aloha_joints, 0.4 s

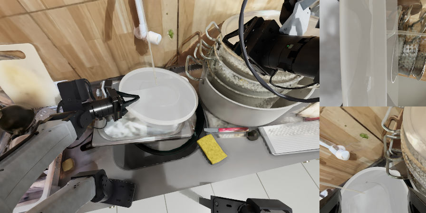R joints 6 68 72 -32 -23 33, 354 -123 482, 76 48 -44, 11 -76 -64, 69. L joints 15 65 29 -6 58 -55, 292 159 307, 60 -72 -35, 25 -25 94, 12. Camera 34 -4 716, 50 15 -86, 15 -98 -9
[0.259, 1.132, 0.506, -0.101, 1.015, -0.952, 0.12, 0.112, 1.192, 1.252, -0.563, -0.404, 0.582, 0.71]

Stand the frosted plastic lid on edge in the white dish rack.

[0.266, 1.129, 0.530, -0.088, 1.034, -0.948, 0.00, 0.112, 1.192, 1.252, -0.563, -0.404, 0.582, 0.72]
